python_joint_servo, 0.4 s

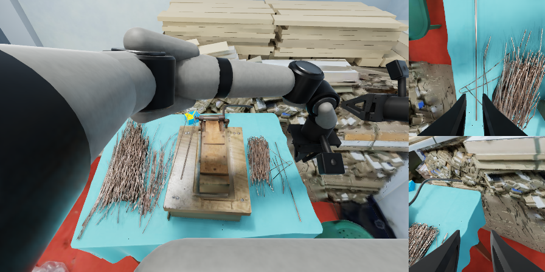R joints 13 52 42 -126 61 58 -30, 528 -346 189, 77 45 -46, 38 -89 -24, 31. L joints -71 -3 -76 -80 -22 -15 -80, 399 -192 112, 0 1 -100, 1 100 1, 16. Torso joints 708. Base. Camera 64 60 530, 70 0 -71, 0 -100 0
right.servo_j([0.232, 0.900, 0.728, -2.196, 1.062, 1.007, -0.520])
right.gripper.move(0.031)
left.servo_j([-1.236, -0.057, -1.332, -1.405, -0.377, -0.253, -1.390])
left.gripper.move(0.016)
torso.move(0.708)
base.move(0.000, 0.000, 0.000)

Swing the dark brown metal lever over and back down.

finish()
